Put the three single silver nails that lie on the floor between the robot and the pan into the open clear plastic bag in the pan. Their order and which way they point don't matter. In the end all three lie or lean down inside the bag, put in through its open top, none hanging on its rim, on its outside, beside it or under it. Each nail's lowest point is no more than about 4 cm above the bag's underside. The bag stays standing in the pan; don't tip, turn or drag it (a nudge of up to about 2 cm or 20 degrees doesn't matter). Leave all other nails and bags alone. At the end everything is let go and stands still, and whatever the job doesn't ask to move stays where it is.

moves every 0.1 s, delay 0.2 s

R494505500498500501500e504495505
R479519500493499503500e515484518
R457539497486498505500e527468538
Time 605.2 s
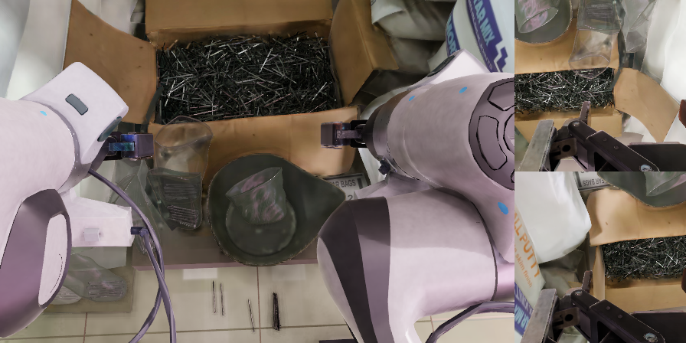C568 R541635320499589545400500497088e567588175 L450634314498589545400500497088e439590166

R435561491478497506500e536453563
R421578482472497505500e535444585
R419586473469497501500e524443600
R426583468471499496500e508449603
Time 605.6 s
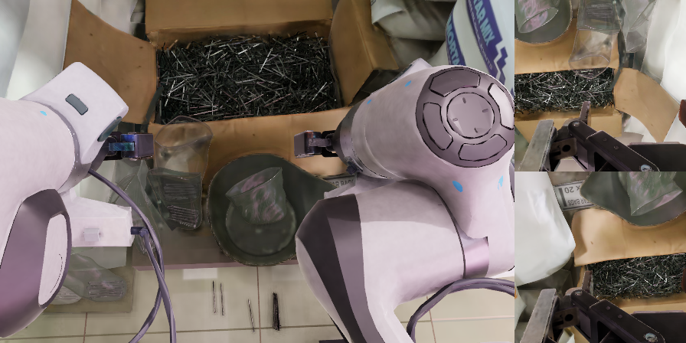C568 R524652314494596526400495495088e573579189 L450634314498589545400500497088e439590166

R441570470476500493500e493460593
R461548481484500493500e486473569
R480524494492500495500e488485541
R493506504497501497500
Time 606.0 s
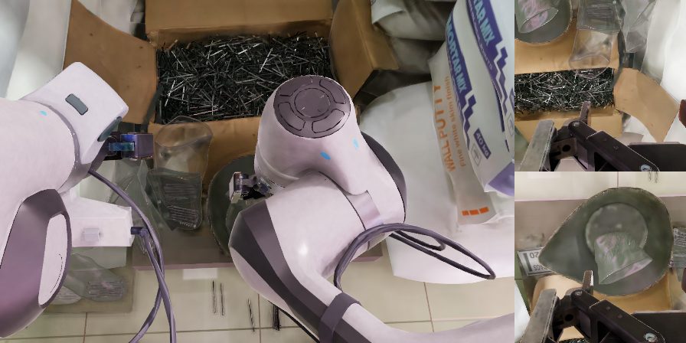C568 R507673303498600502400498494088e576569208 L450634314498589545400500497088e439590166

R500495507
R501492506
R502492504
R502493502
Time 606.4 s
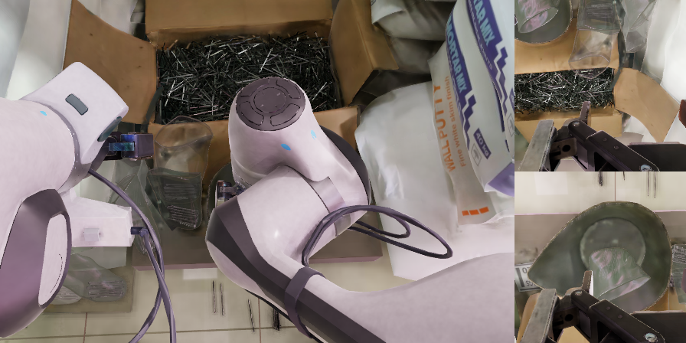C568 R504676303500600499400500494088e573566216 L450634314498589545400500496088e439590166

R502494501
R501496500
R500497499
R500498498
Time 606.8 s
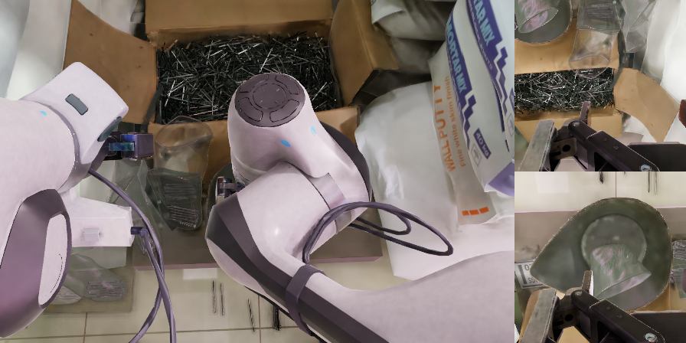C568 R505675304501600499400501495088e573566216 L450634314498589545400500496088e439590166

R501499498
hold
hold
hold
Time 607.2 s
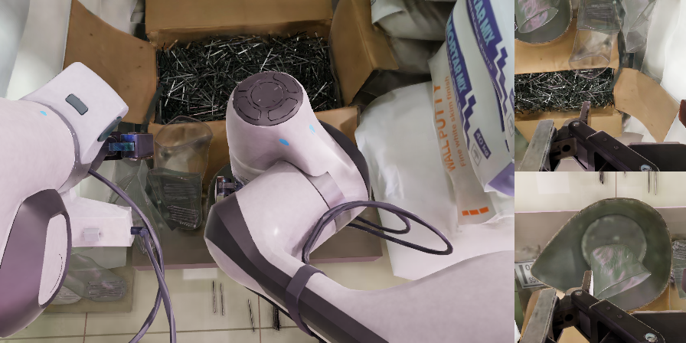C568 R505675304501600499400501495088e573566216 L450634314498589545400500496088e439590166

hold
hold
hold
R500502499
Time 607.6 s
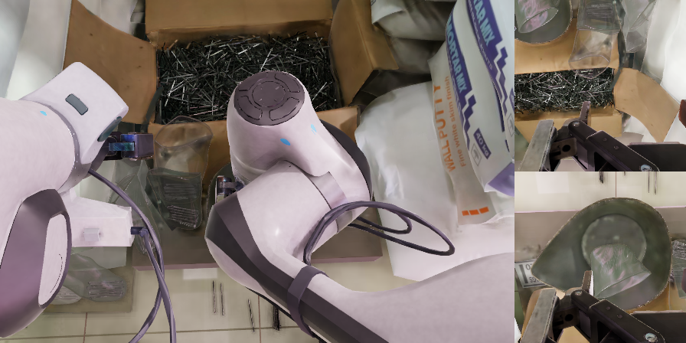C568 R505674304501600499400501495088e574566216 L450634314498589545400500496088e439590166

R500502499
R493513493502500499460
R484524488504500498460
R478531485505500498460
R474537483505499497460
R473540484505499497464
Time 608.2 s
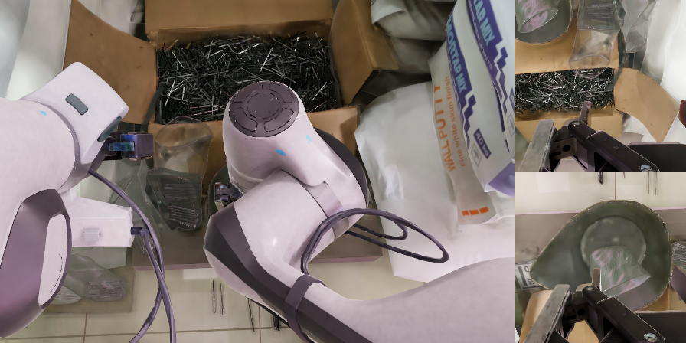C568 R502679300502600503400502495053e572566216 L450634314498589545400500496088e439590166

R472542486504500497474
R472543485504500497484
R471544484504500497500
R471543483504500497500
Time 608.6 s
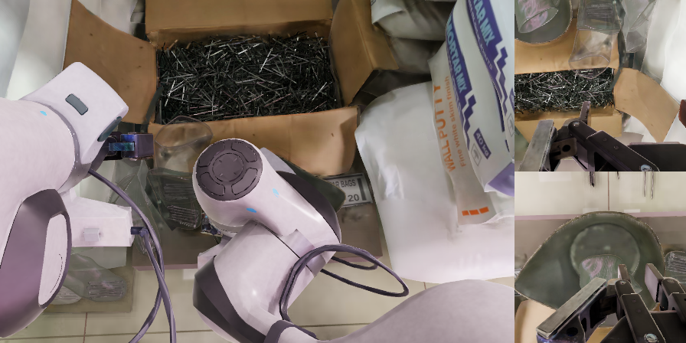C568 R495689294504600509400505495022e568565219 L450634314498589545400500496088e439590166

R471544481503499498500
R472545480502499498500
R473545480502499499500
R474547480502499500500
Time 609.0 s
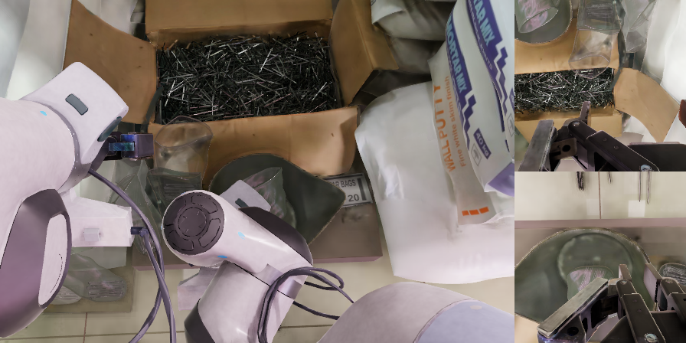C568 R489699289507599514400508495022e560564224 L450634314498589545400500496088e439590166

R475549481
R477549481500500501500
R480552484499500502500
R480554486497499503500
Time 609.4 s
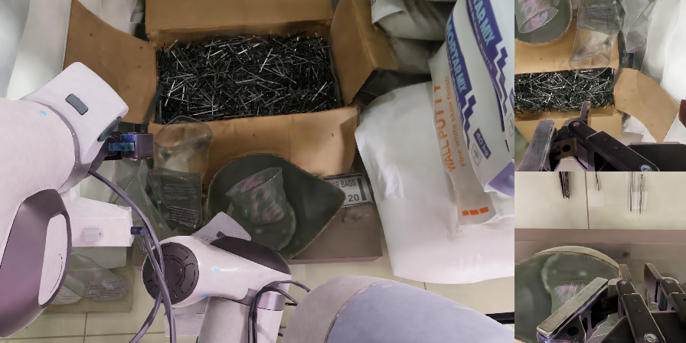C568 R484710283508598520401509494022e551564233 L450634314498589545400500496088e439590166

R478554487496499503500
R479556490494500504500
R481558492493500504500
R484560494493500504500
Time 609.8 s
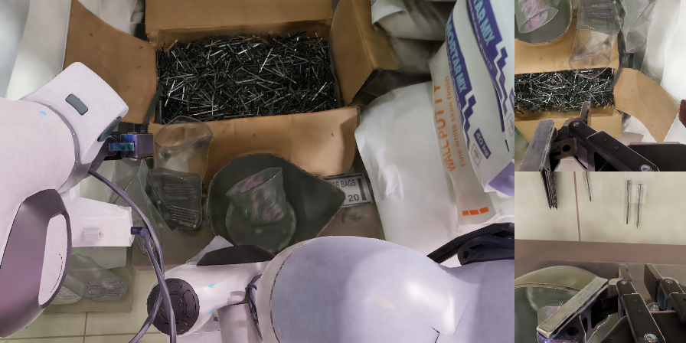C568 R481723280506597523401508492022e541567246 L450634314498589545400500496088e439590166

R486561495493500504500
R488561495493500503500
R489558495493500503500
R489547494494500502500
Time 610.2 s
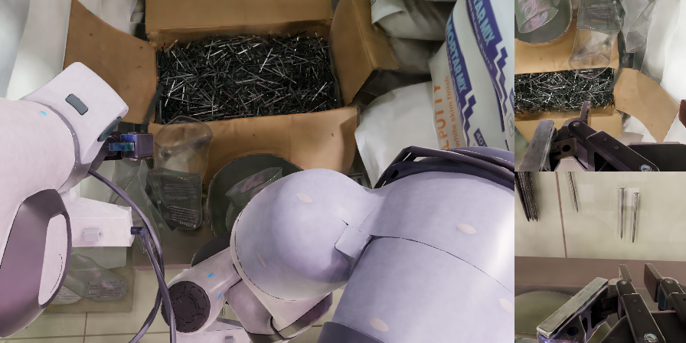C568 R480737280501598521401504490022e530574261 L450634314498589545400500496088e439590166

R490541494494500502500
R491535493495500502500
R493531493496500502500
R494529493496500501500
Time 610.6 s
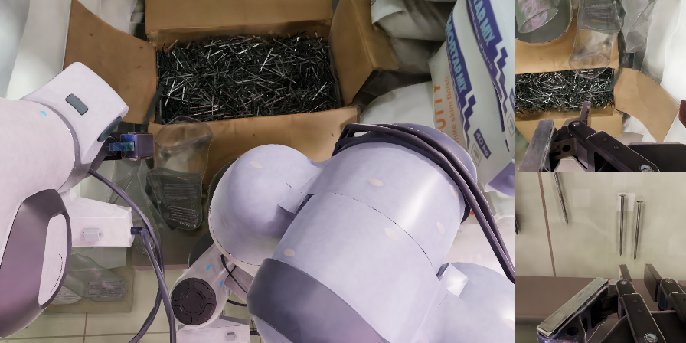C568 R479747281500598519401502489022e522582269 L450634314498589545400500496088e439590166

R495526492496501501500
R495523492496501500500
R496522492496501500500
R497521492496500500500
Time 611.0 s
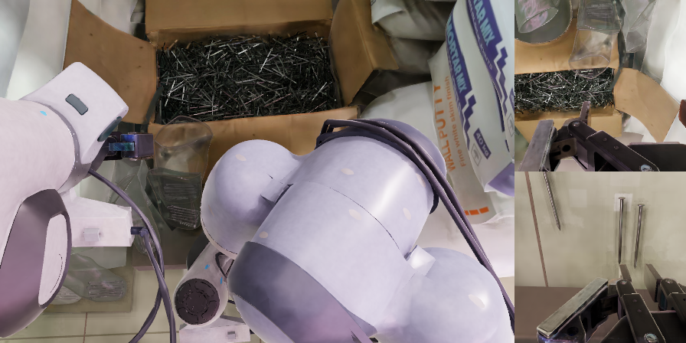C568 R479752281499598519401501489022e519586272 L450634314498589545400500496088e439590166

R497521492496500500500
R498521492496501500500
R498519492496501500500
R498516492497501500500
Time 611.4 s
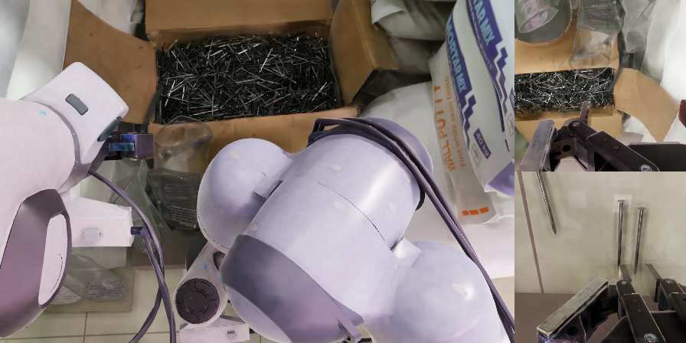C568 R478755281498598518401500489022e518588274 L450634314498589545400500496088e439590166

R498514492497501500500
R499513492497501500500
R499513492497501500500
R499513492497501499500
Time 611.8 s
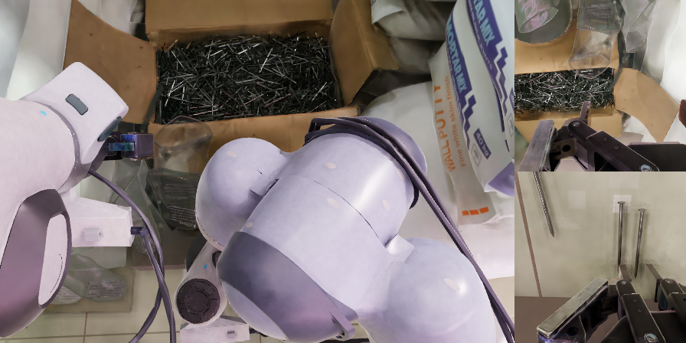C568 R478755281498598518401500489022e517589275 L450634314498589545400500496088e439590166

R499513492496501499500
R499513492496501499500
R499513492496501499500
R499513492496501499500
R499513492497501499500
R499513492496501499500
R499513492497501499500
R498509493496501499500
R497504494497501499500
R497504494497501499500
R498505494497500499500
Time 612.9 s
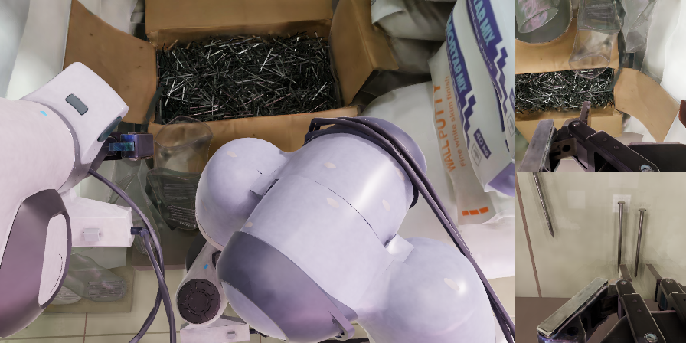C568 R478755281498598518401500489022e517589275 L450634314498589545400500496088e439590166

R498505494497500499500
R498505494497500499500
R498505494497500499500
R498505494497500499500
R499505494497500499500
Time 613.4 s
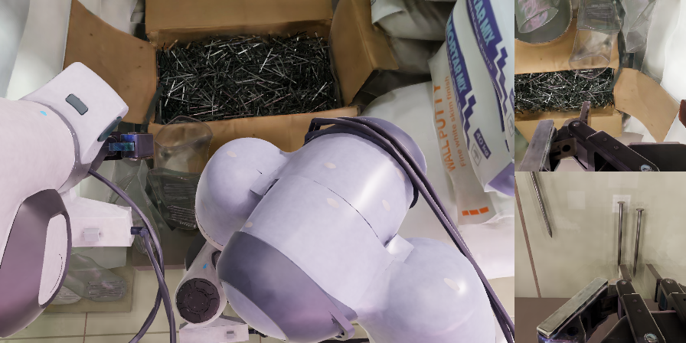C568 R478755281498598518401500490022e517589275 L450634314498589545400500496088e439590166

R500505494
R500505495
R501505495
R501505495
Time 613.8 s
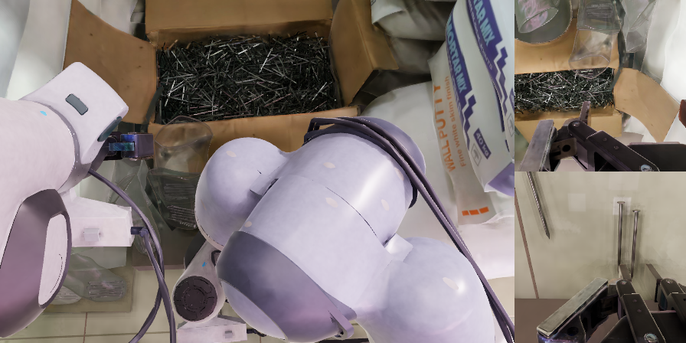C568 R477755281498599517401500490022e517590275 L450634314498589545400500496088e439590166

R501504495
R501504495
R501504495
R501504495
R501504495
R501504495
R501504495498500500524
R501504495498500500524
R501505496499500500524
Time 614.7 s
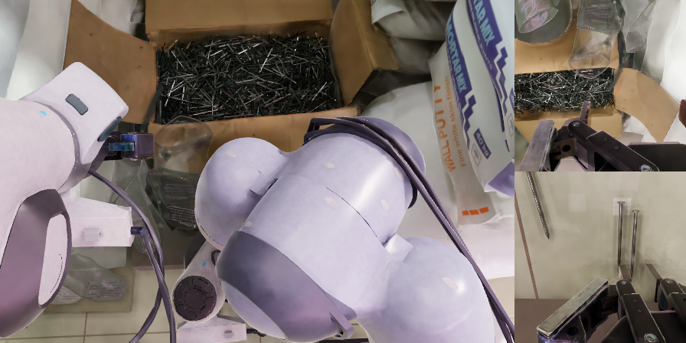C568 R477755280498599516401500490028e517590275 L450634314498589545400500496088e439590166

R503504497499500499512
R504503498
R504502498
R504502498
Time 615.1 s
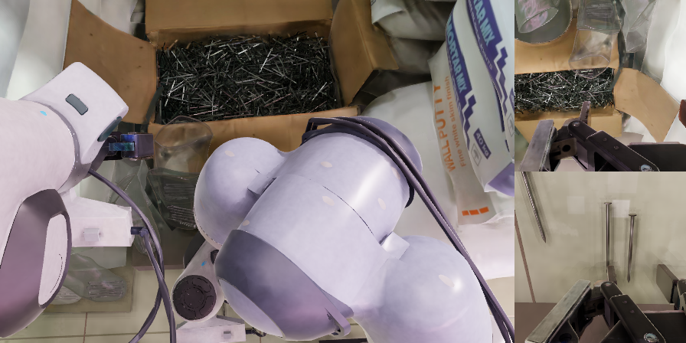C568 R476756280498599516401499490046e517590275 L450634314498589545400500496088e439590166

R504502498
R504502498
R504502498
R504502498
R504499498
R504496498
R504493498
R505490498
R505489498500500500475
R506489498500500500475
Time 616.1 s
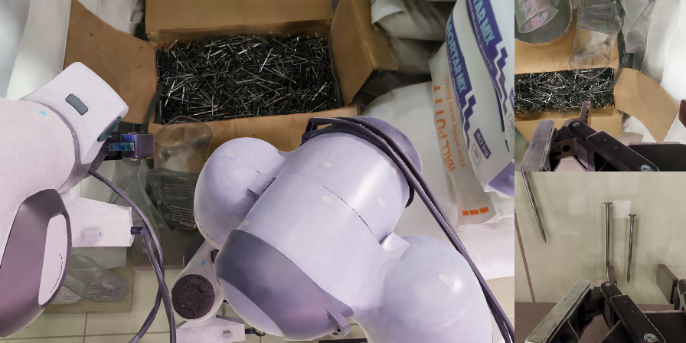C568 R476756280499599515401500490046e517590275 L450634314498589545400500496088e439590166

R506489498501500500476
R508489498501500500491e508489493
R509492497
R509495497
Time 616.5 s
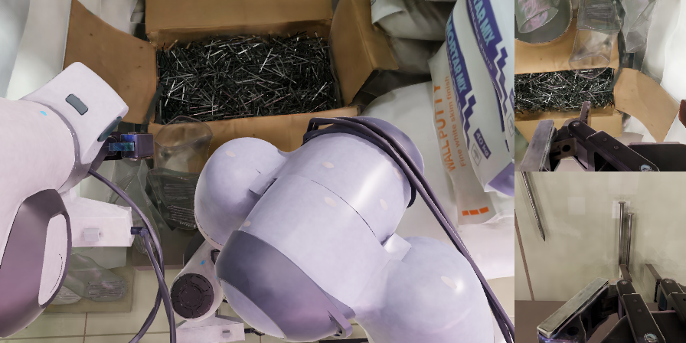C568 R476755280498599515401500489022e517590275 L450634314498589545400500496088e439590166

R509495497
R509498498
R509501498
R509502498
R509502498
R509502498
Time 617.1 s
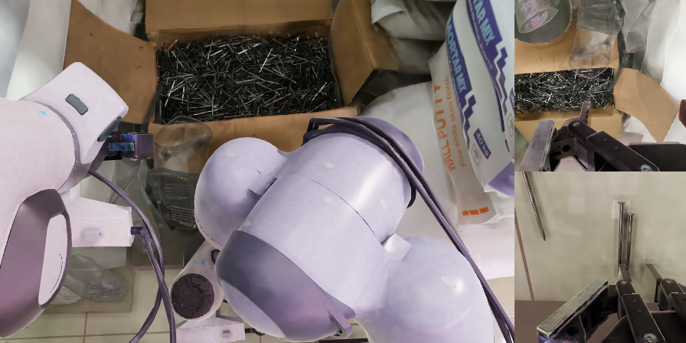C568 R476755280498599515401500488022e517590275 L450634314498589545400500496088e439590166

R509502498
R509502498
R508502498
R508502498
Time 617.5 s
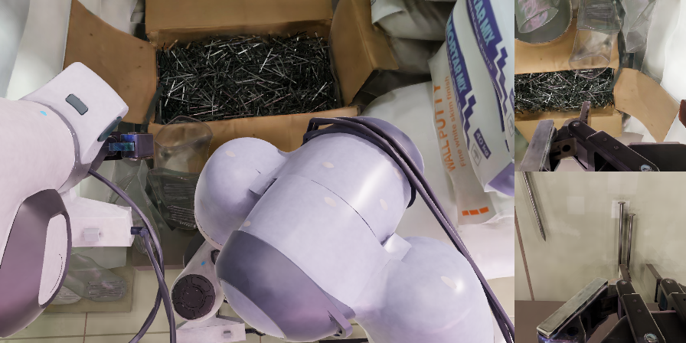C568 R476755280498599515401500488022e517590275 L450634314498589545400500496088e439590166

R509502498
R508502498
R508502498
R508502498
R508502498
R508502498
R509502498
R510502498500501499514
R512502498500501499514
R515503498500501499513
R517502499
R518502499
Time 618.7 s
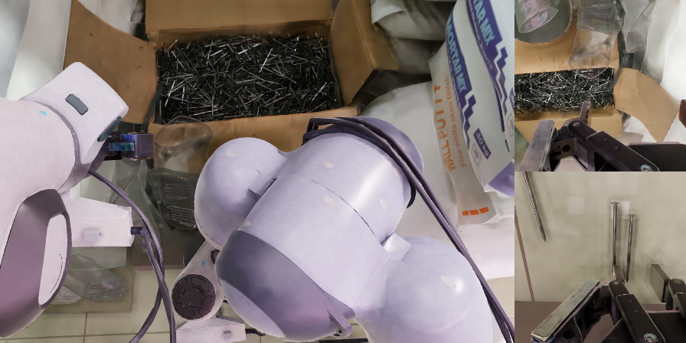C568 R476756279498599515401500488036e517590275 L450634314498589545400500496088e439590166

R520502500
R520501500
R520501500
R520500500
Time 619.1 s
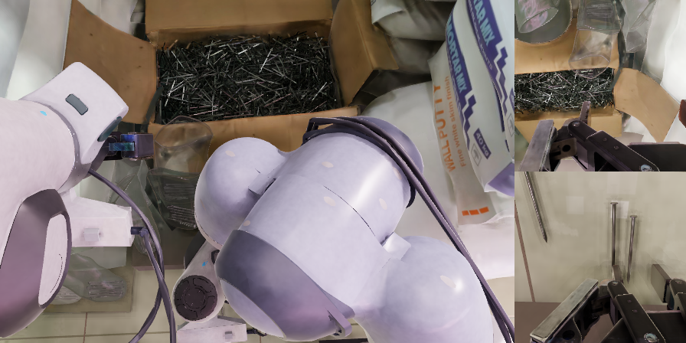C568 R477756279497599515401499488035e517590275 L450634314498589545400500496088e439590166

R520499500e511496506
R519495500e513493503
R519490500
R516483499
R513476499
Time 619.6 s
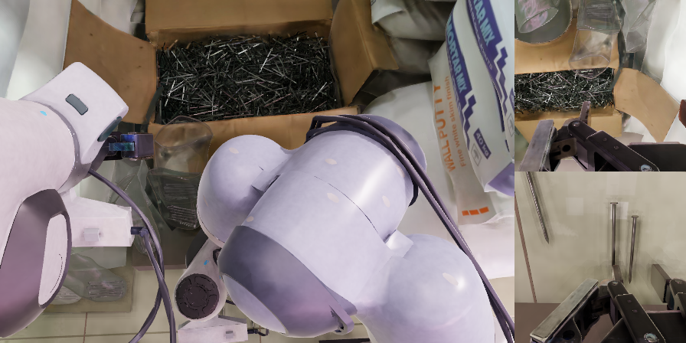C568 R477756279497599514401499489035e518590276 L450634314498589545400500496088e439590166

R508472498
R502467499
R501469501503500501500
R503472503504500501500
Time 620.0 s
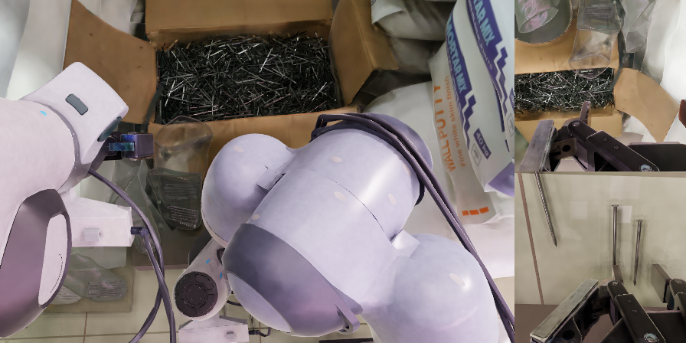C568 R478754278499599512401501489035e519588275 L450634314498589545400500496088e439590166

R507477504503500501500
R508481504503500500500
R508482503
R508483504
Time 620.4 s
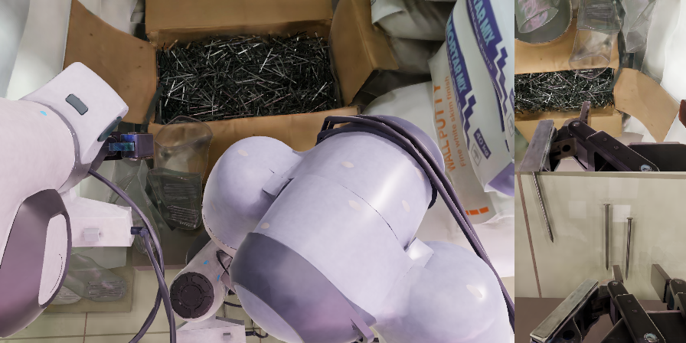C568 R477752278499599513401500489035e520586273 L450634314498589545400500496088e439590166

R506483505503501501500
R503485506503501501500
R500488507503500501500
R498493505
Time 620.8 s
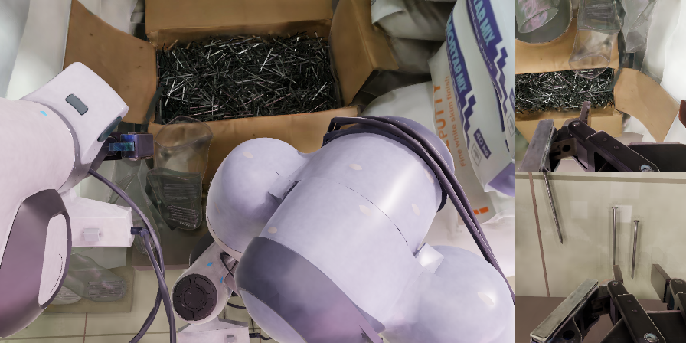C568 R479748278499599514401501489035e522584272 L450634314498589545400500496088e439590166

R497497503
R497501501
R498503500
R498504500
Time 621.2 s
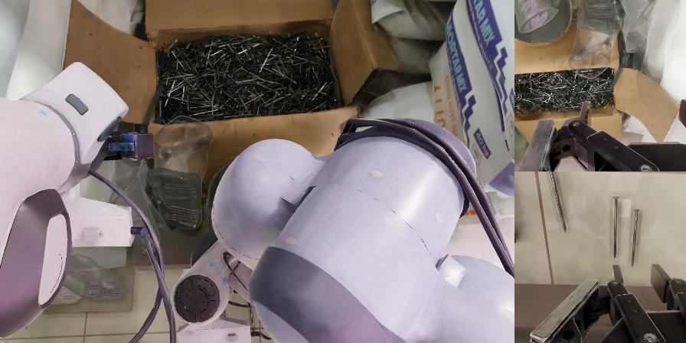C568 R479746279498599516401500489035e524582270 L450634314498589545400500496088e439590166

R498504500
R498504500
R498504500
R498504500
R498504500
R498504500
R498503500
R498502500
R498501501
hold
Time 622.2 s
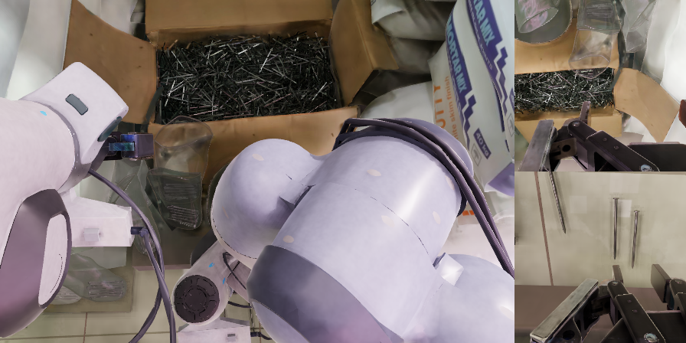C568 R479747279499599516401500489035e523582270 L450634314498589545400500496088e439590166

hold
hold
hold
hold
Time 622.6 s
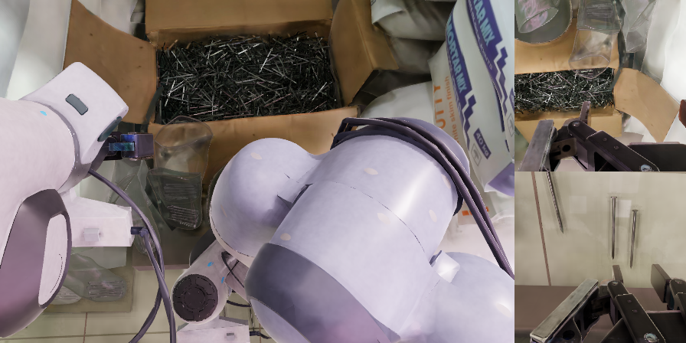C568 R479747279499599516401500489035e523583271 L450634314498589545400500496088e439590166

R499507500500501500487
R498513500500501500487
R498514500500501500488
R498517501
R498516501
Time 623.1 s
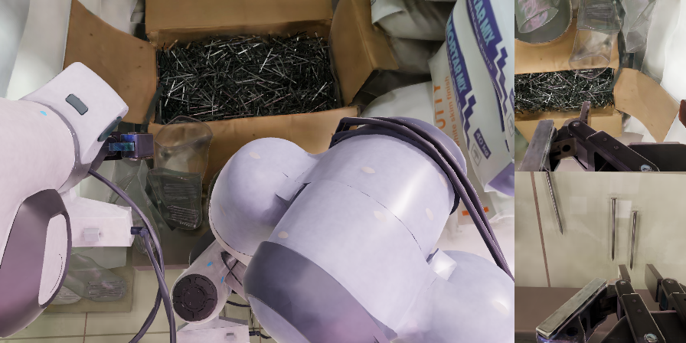C568 R478749278499599515401501489023e522585272 L450634314498589545400500496088e439590166

R498515502
R498513502
R499511503
R499511503
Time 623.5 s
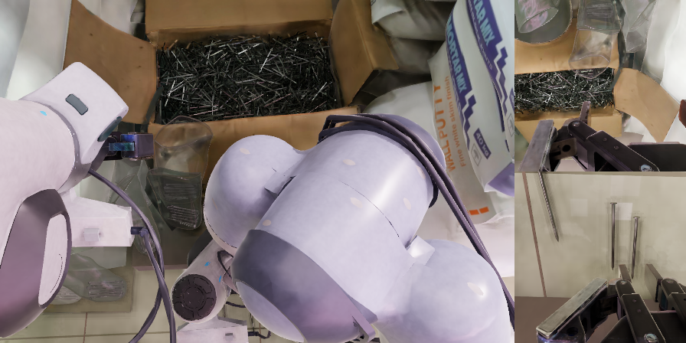C568 R478753278499599514401501490023e520587275 L450634314498589545400500496088e439590166

R500509503
R500507503
R500506503
R500504503
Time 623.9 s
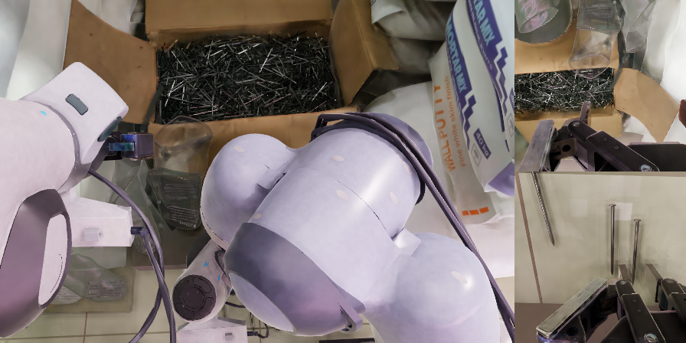C568 R478755278499599514401501490023e519589276 L450634314498589545400500496088e439590166

R501503503
R501502502
R501502502
R501501502
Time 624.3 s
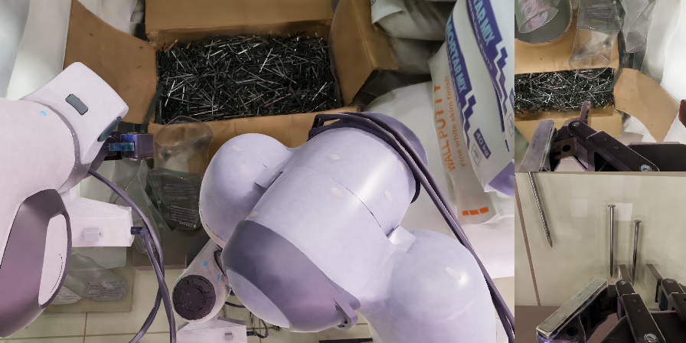C568 R478756278499599514401501489023e518590277 L450634314498589545400500496088e439590166

R501501502
R501501501
R501501501
R500501501
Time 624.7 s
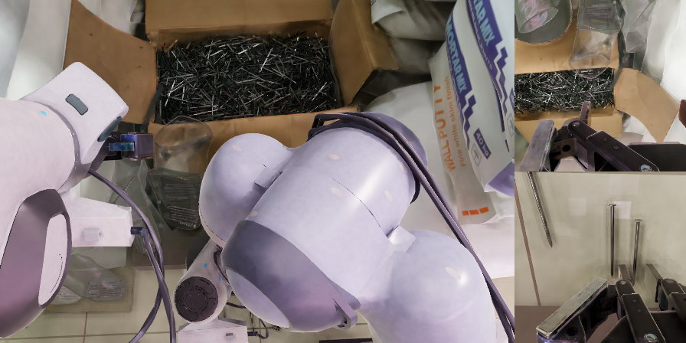C568 R478756279498599515401500490023e518590277 L450634314498589545400500496088e439590166

R500501501
R501501501
R500501501
R500501501
R501501501
R500501501
R500500501
R501500501500500500477
R500500501500500500477
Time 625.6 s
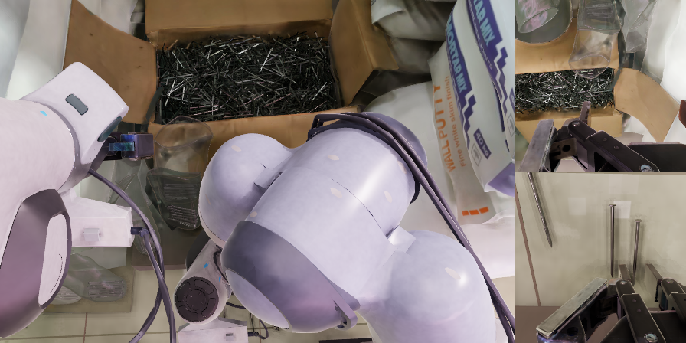C568 R478756279498599515401500490023e518590277 L450634314498589545400500496088e439590166

R501500501500500500477
R501500500500499499491
hold
hold
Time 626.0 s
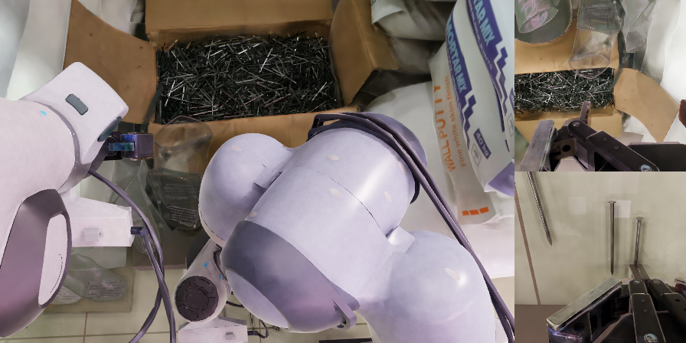C568 R478756279498599516400500490002e518590277 L450634314498589545400500496088e439590166

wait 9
R501497499
R501495499
R500491499
R500486499
R499478499501499500498
R499469499502499501498
R498455500504498503498
R498443499506497504498
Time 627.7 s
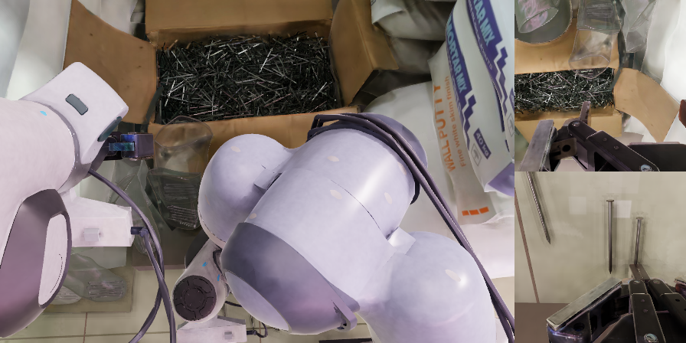C568 R477755280498599516401500490002e519588275 L450634314498589545400500496088e439590166

R498429501509495505498
R498419503512494507498
R501415509515493507498
R505415515516493507498
